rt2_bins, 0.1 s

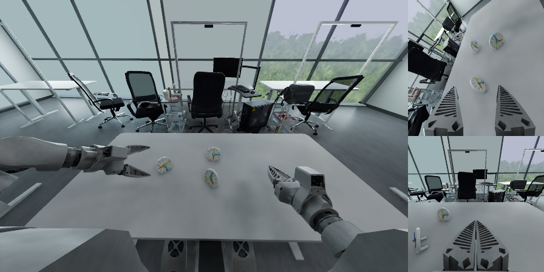R 213 -261 161, 93 0 -38, 0 -100 -1, 0. L 256 290 158, 56 -45 -69, -82 -18 -54, 119. Base. Camera -115 25 576, 81 0 -59, 0 -100 0

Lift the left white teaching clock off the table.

0 128 128 128 128 128 128 255 130 129 128 142 128 110 3 128 128 128
